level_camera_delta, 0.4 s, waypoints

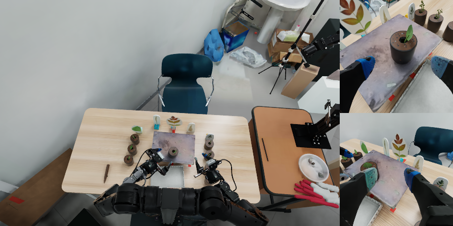R 184 1059 380, -48 13 87, 88 0 48, 40. L 3 1135 408, 66 40 63, 65 12 -75, 87. Camera 1309, 2 85 52, 100 -2 0

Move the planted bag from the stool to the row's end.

R500499500500500500501 L542540537500500501501
